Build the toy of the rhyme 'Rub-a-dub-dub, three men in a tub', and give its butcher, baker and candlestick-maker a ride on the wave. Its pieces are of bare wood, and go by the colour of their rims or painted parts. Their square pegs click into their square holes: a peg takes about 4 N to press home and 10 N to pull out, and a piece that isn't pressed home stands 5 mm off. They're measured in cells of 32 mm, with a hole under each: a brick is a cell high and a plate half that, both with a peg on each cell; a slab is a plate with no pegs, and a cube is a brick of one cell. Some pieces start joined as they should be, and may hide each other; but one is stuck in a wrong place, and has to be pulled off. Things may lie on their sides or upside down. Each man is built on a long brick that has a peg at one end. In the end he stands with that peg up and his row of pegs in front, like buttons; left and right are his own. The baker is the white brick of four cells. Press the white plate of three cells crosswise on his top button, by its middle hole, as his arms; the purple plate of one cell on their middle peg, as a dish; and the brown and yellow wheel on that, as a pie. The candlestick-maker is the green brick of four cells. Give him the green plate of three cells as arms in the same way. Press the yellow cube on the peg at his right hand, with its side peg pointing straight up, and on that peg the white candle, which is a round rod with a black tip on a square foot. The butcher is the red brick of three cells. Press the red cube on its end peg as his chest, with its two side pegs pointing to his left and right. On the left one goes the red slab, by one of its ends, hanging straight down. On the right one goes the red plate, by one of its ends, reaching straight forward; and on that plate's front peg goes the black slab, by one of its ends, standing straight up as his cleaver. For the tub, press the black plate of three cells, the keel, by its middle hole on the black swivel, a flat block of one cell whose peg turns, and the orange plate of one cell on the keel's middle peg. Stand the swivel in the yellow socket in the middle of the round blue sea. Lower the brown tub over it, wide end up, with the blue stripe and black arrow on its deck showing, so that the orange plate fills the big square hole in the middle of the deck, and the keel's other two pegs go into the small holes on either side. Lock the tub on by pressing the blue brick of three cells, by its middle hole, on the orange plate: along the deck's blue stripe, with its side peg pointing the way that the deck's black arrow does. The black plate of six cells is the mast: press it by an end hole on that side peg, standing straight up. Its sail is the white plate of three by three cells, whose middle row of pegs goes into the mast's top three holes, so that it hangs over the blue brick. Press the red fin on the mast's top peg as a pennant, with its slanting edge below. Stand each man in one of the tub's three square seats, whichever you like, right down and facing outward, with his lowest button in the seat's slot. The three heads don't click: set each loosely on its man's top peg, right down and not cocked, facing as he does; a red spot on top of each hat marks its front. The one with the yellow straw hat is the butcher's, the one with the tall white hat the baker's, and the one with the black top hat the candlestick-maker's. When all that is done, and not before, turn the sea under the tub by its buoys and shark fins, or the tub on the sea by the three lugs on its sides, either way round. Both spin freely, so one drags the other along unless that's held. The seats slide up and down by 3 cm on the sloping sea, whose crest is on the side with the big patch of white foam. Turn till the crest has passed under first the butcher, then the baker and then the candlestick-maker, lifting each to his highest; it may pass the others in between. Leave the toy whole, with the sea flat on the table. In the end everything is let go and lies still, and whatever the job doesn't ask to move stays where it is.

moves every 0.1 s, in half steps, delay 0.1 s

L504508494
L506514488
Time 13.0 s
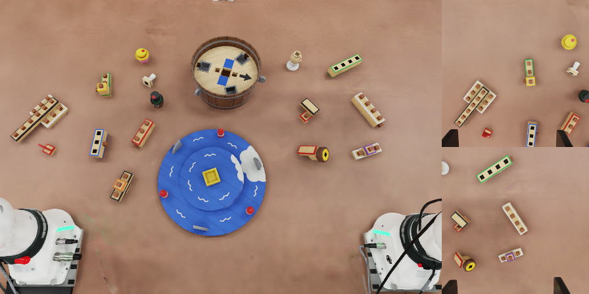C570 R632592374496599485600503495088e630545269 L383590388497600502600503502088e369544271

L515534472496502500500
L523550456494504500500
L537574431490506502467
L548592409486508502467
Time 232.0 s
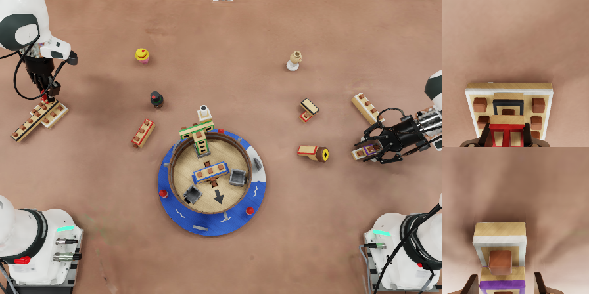C570 R615710318433571478531500405055e654554284 L347700368471587460579499439030e360560306

L498504502
L496504502
L496504500
L496504500
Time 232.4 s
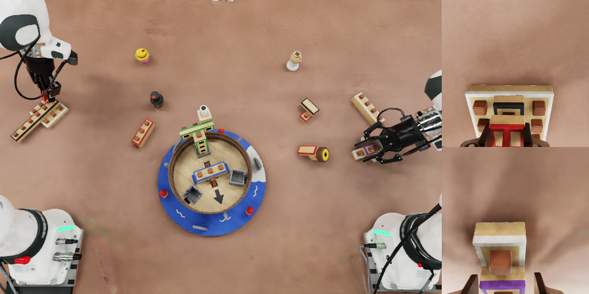C570 R615710318433571478531500405055e654554284 L347701368471587461579499439030e360560306

L498504500
L498508500
L498510500
L498508500
L498504500
hold
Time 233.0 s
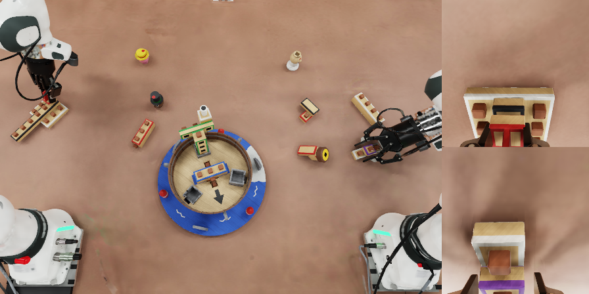C570 R615710317433571478531500405055e654554284 L347702368471587461579499439030e359561307

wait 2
L498506500
L500510500
L502516498
L502522498
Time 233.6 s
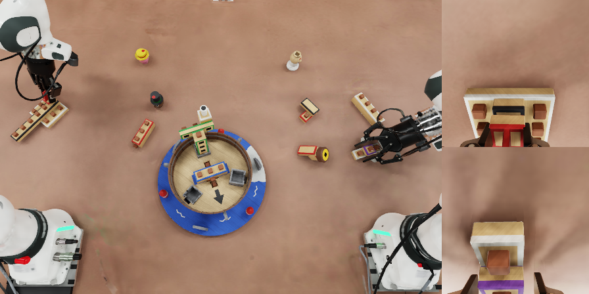C570 R615710317433571478531500405055e654554284 L347702368471587461579499439030e359561307

L502520498
L502524498
L504526496
L504526496
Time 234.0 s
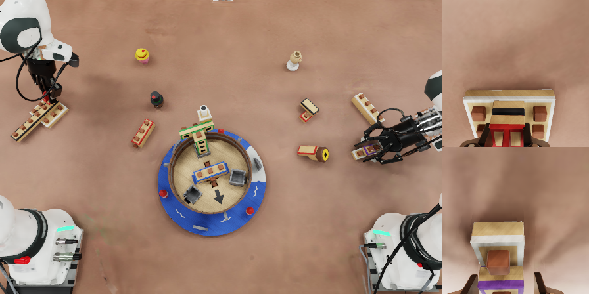C570 R615710317433571478531500405055e654554284 L347703368471587461579499439030e359561307

L504526496
L504524496
L504524496
L504524496
L504524496
L504524496
L504524496
L504524496
L504524496
L504524496
L504524496
L504524496
L504528496
L504530496502498500490
L504530496
L504530496
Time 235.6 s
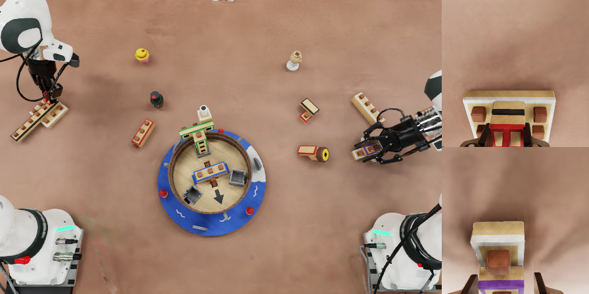C570 R615710317433571478531500405055e654554284 L347704368470587461579499439030e359561308

L504528494
L504526494
L504526494
L504526494
L504526494
L504526494
L504526494
L504526494
L504526494
L504526494
L504528494
R502502500500500500460 L502520496
R502500500500500500460 L502514498
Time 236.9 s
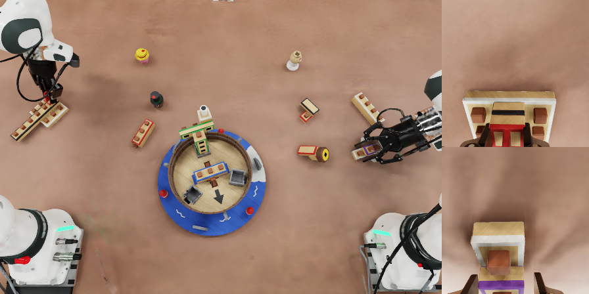C570 R615710317433571478531500405055e654554284 L347704368470587461579500439030e359561308

R500500500500500500460 L502510498
R500500500500500500461 L500504500500500500490
R500500498500500500469 L500504500500500500524
R500500498500500500469 L500504500500500500524
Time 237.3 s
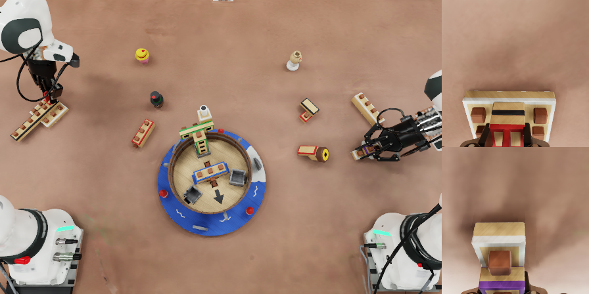C570 R615710317433571478531500405031e654554284 L347704368470587461579500439030e359561308

R500500498500500500469 L500504500500500500524
L500504500500500500517
hold
hold
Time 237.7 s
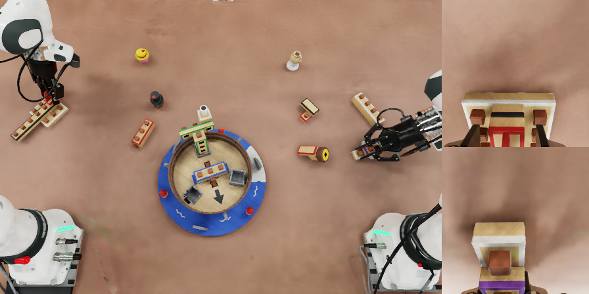C570 R615710317433571478531500405031e654554284 L347704368471587461579499439054e359562308

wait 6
R500492500
R500482500
R500458500 L502492502
R500436502 L504486504
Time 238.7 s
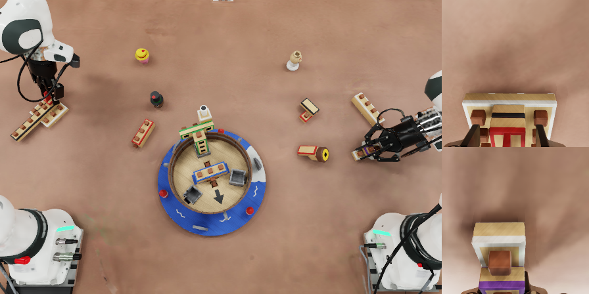C570 R615710317433571478531500405031e652553283 L347704368471587461579499439054e359562308

R502420510 L508476508
R508416518500498500490 L512468508
R519418540500492500490 L518448514
R527424561500488500490 L524430516
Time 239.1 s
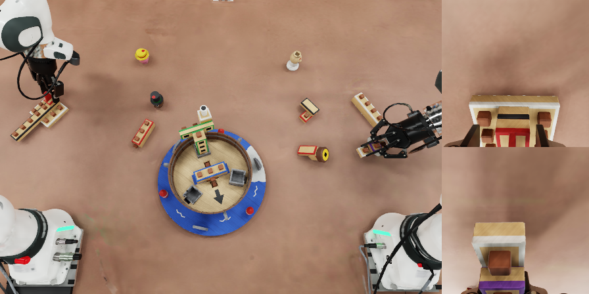C570 R616700318433571478532500405031e645549277 L347703371470588463579501438054e360562308

R540426591498482500490 L525424527500490504500
R550428613498476502490 L523424536504482508500
R550438617498476504490 L513440548512464516500
R546450613496478506490 L505458556518450522500
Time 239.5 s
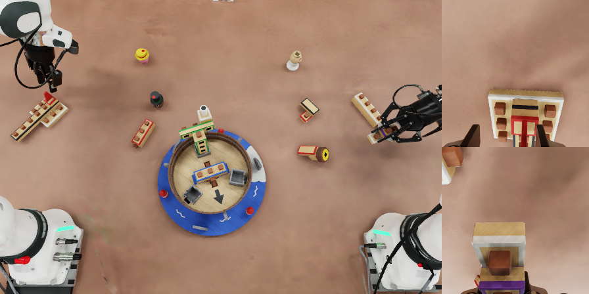C570 R622691328438574473540500408031e641547275 L348695377467587464581506441054e361561307

R538474595494484510490 L497476560523438530500
R532492581494488510490 L491490566525430533500
R521518558492492510490 L487502566525428535500
R513536540492496510490 L483508568527428537500
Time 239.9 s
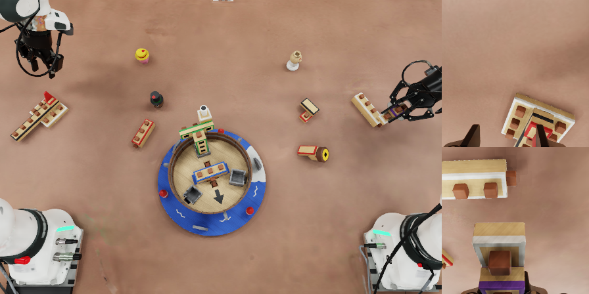C570 R627685340441574469547501412031e646549278 L347689386464587467592526469054e363563310

R505546526492496508490 L477510564527428539500
R502550520494496506490 L471506561527428541500
R504554520496498504490 L461502541527428541500
R504554520 L455500525527430541500
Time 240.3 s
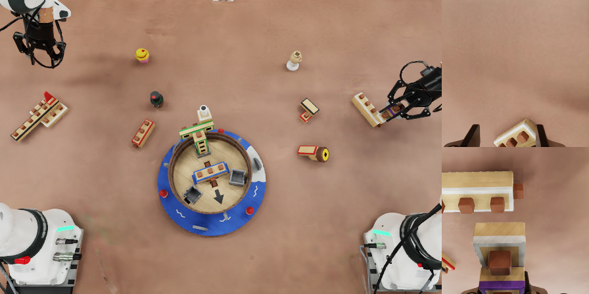C570 R628689342438572468548501412031e652553282 L343691396460585467589545509054e365569316

R504550520 L454498495527430541500
R506546518 L457496473527428541500
R506536518 L467494455527428541500
R506528518 L475494443529428541500
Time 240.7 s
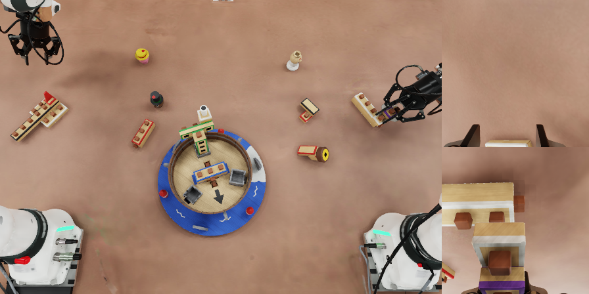C570 R628694342438572468547501412031e655555285 L336691397455582464568557546054e367572319

R506522518 L483496430529430541500
R506520518 L488494422529430541500
R502518516 L494490416529430541500
R500514512 L500484412529430541500
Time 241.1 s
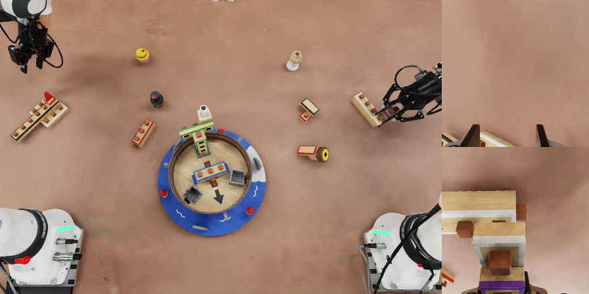C570 R629695343438572467548501412031e656556287 L333693391451578460533558574054e369572319

R498508506 L504480410529428539500
L510480406531428537500
R500496498 L516480404531426537500
R502494496 L522482400531426535500
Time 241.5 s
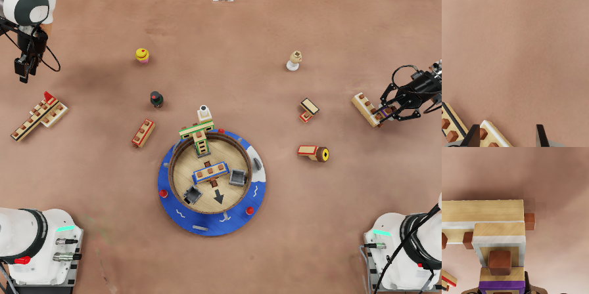C570 R628697345438571466548501412031e659559290 L331692382448573456492547588054e371570317

R502492494 L526486395531424533500
R502492494 L528488391531424533500
R500492494 L528490389531428531500
R500492494 L528492387529430529500
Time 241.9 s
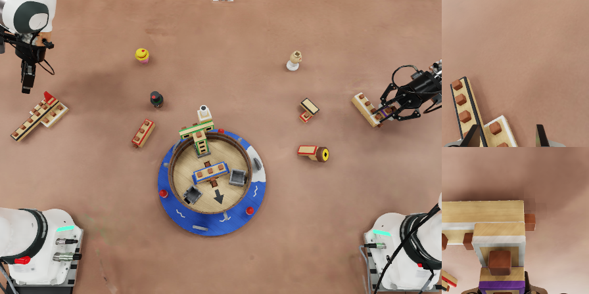C570 R628698345438571466548501412031e659559290 L332692372449570451453525584054e373567314

R500492494 L528496391527438525500
R500492494 L526500397524444520500
R500494494 L516512410518458512500
R500496494 L508522418514470504500
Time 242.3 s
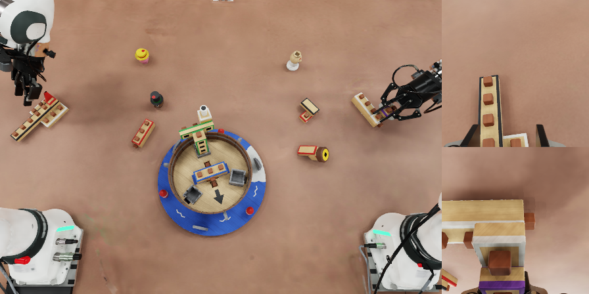C570 R629697345438571466548501412031e658558289 L333692360451568446428504569054e374564310

R498498494 L507524432508480498500
R498502494 L509522444506486496500
R498502496 L513512458504490494500e508484480
L517504470504492494500e508484480
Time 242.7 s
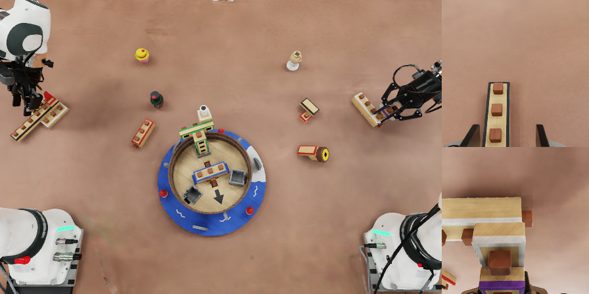C570 R629696344438571466548500412031e658558289 L331696353453569444423499564054e373562309

L520498476504492492500
L524498478502494492500
L524500478502494492500
L522500478502494490500
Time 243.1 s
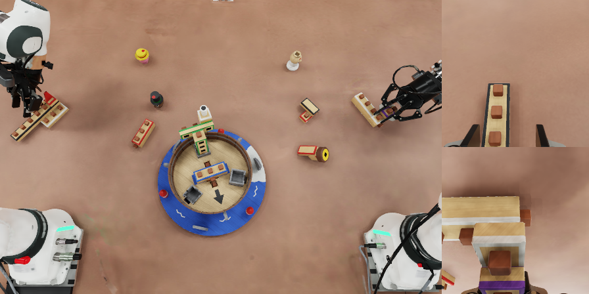C570 R628697344438571466548500412031e658558289 L330697352453569445423498563054e375562308

L518498480502494492500
L512494486502496494500
L506494492
L504496498
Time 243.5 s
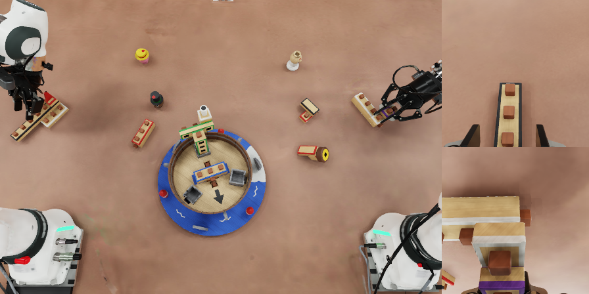C570 R628697344438571466548500412031e658558289 L333697350457571444421500561054e374561307

hold
hold
L500504502
L498504502
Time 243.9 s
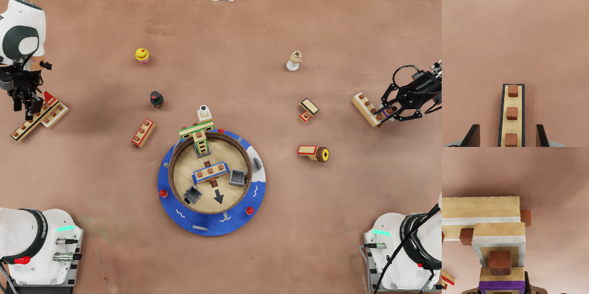C570 R629697344438571466548500412031e658558289 L333696349457571444421500561054e374560306

L498504502
L498504502
L498504502
L498504502
L498504502
R498506500 L498504502
R498510500498498500490 L498504502
R498514500 L498504502
R498516500 L498504504
R498516500 L498502504
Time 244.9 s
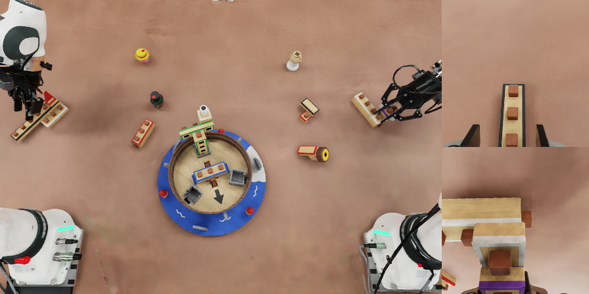C570 R629697344438571466548500412031e658558289 L333696349457571444421500561054e374560306

R498516498 L498500504
R498516498 L498498506
R498518498 L498498506
R498516498 L498498504
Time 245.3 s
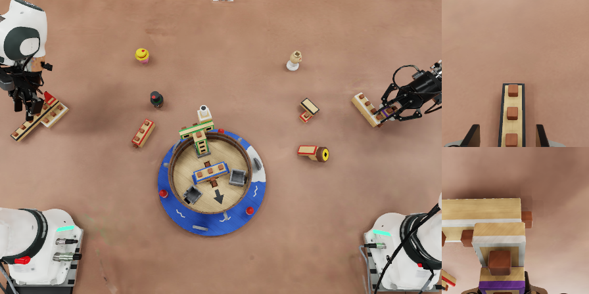C570 R629697344438571466548500412031e658558289 L333697349457571444421500561054e374560306

R498514500
R500510502
R502504504
R504500506
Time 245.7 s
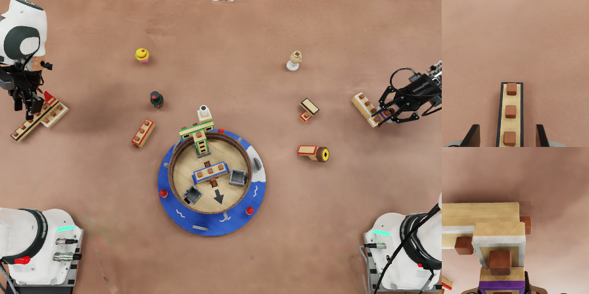C570 R628699343438570465549500413031e659559290 L333697350457571444421500561054e374560306

R504498508
R504500508
R504500506
R502502504
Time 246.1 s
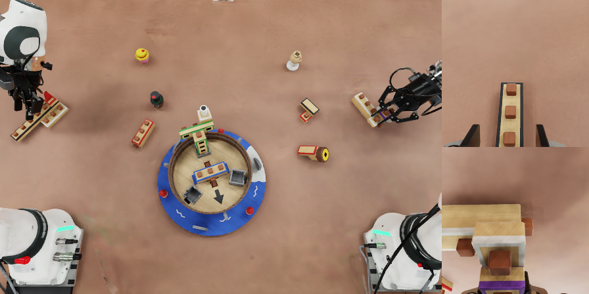C570 R628700344438571465549500413031e660560290 L333697350457571444421500561054e374560306

hold
R502504502
R502504502
R502508500
R502510500
R502510500
R502510500
R502510500
R502510500
R502510500
R502510500
R502510500
R502510500
R502510500
R502510500
R502510500
R502510500
R502510500
R502502500
R502494500
R502482500
R500470500
R500464498
R498456498
R498464494
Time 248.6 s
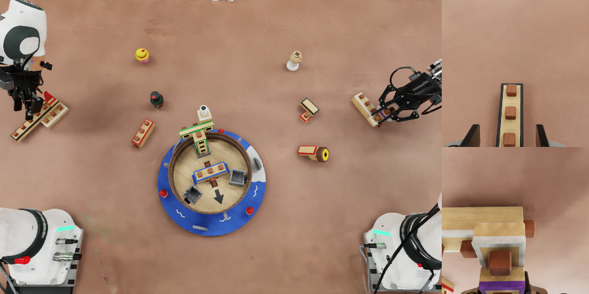C570 R629699345439571465549500413031e659560291 L333696350457571444421500561054e374560306

R498472494
R498476492
R498482492
R498488492
R498488492
R498488492
R498486492
R498486492
R498486492
R498486492
R498488494
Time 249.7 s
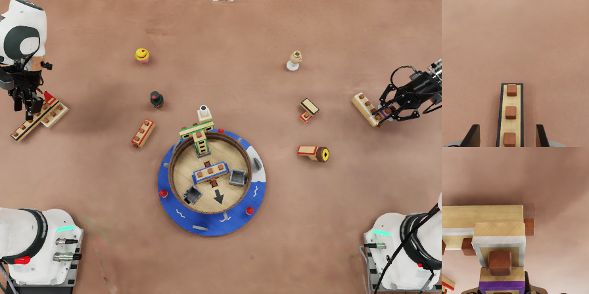C570 R629699345438571465549500413031e659559291 L333696350457571444421500561054e374560306

R500488496
R500490498
R498494498
R498496498
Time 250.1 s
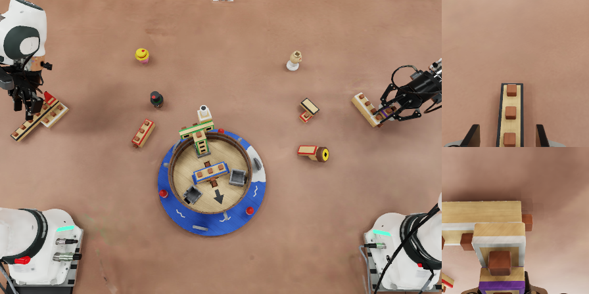C570 R629697344439571465550499413031e659559290 L333696350457571444421500561054e374560306

R496500498
R496502500
R496502500
hold
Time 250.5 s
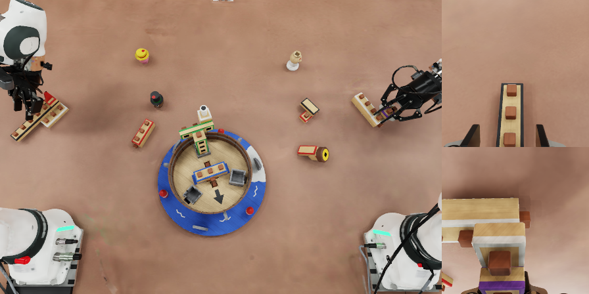C570 R629697344439571465549499413031e658558289 L333696350457571444421500561054e374560306

hold
R500502504
R500502504
R502502504
R502502504
R502506504
R502508504
R502510504
R502514504
R500514502
R500514502
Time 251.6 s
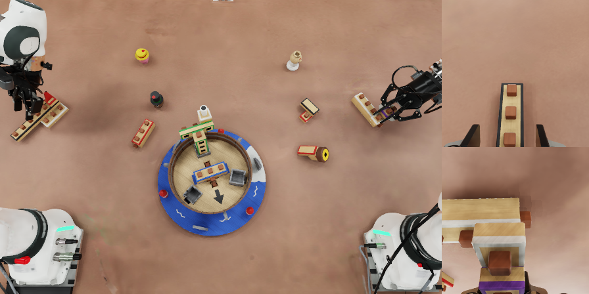C570 R629697344439571465549499413031e658558290 L333696350457571444421500561054e374560306

R500514502
R500514502
R500514502
R498514502
R498514502
R498514500
R500510500
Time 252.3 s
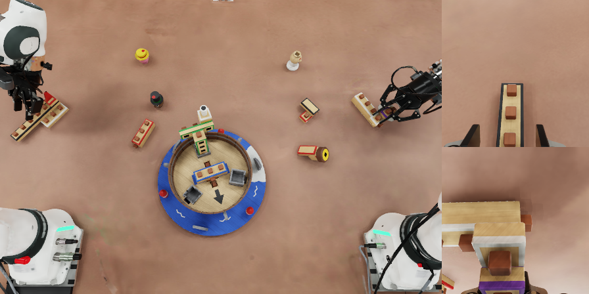C570 R628699344439571465548499413031e658559290 L333696350457571444421500561054e374560306

R502508502
R504504502
R504502504
R504502504
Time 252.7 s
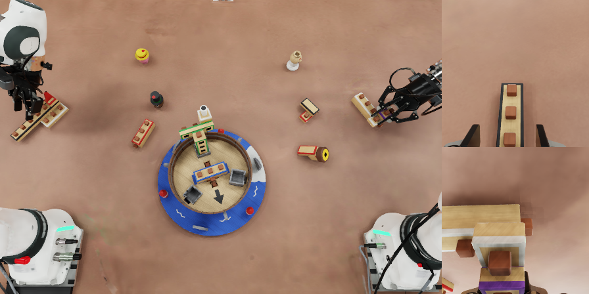C570 R628700344438571465548499412031e659560291 L333696350457571444421500561054e374560306

R504502504
R504504504
R504504504
R504508502
R504510502
R504510502
R504510502
R504510502
R504510502
R504510502
R504510502
R504510502
R504510502
R504510502
R504510502
R504510502
R504510502
R504510502
R504502502
R504494502
R502482500
R502470500500498502490
R502464498
R500456498
R500462498
R502470498
R502474498
R502480498
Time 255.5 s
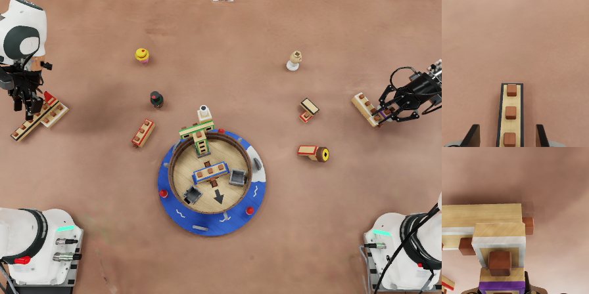C570 R628699344438571465548500413031e659559291 L333696350457571444421500561054e374560306

R502486498
R502486498
R502486498
R502486498
R500486498
R500486498
R500486498
R502486500
R502490500
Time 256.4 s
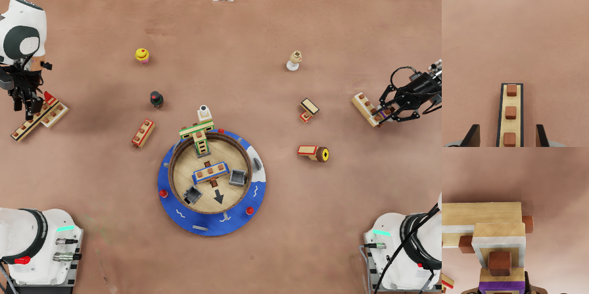C570 R628698344438570465549500413031e659559291 L333696350457571444421500561054e374560306

R502492498
R502494498
R502496496
R502498496
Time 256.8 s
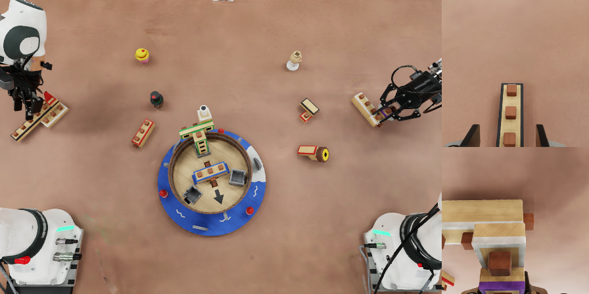C570 R628697345438570465549500413031e659559290 L333696350457571444421500561054e374560306

hold
R500500496
R500502496
R500502496
R500502496
R500502496
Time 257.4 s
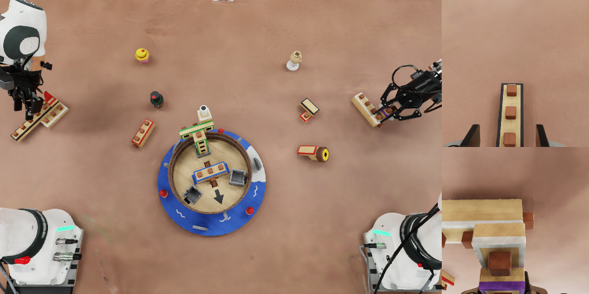C570 R629697344438570465549500413031e658559290 L333696350457571444421500561054e374560306

hold
hold
hold
hold
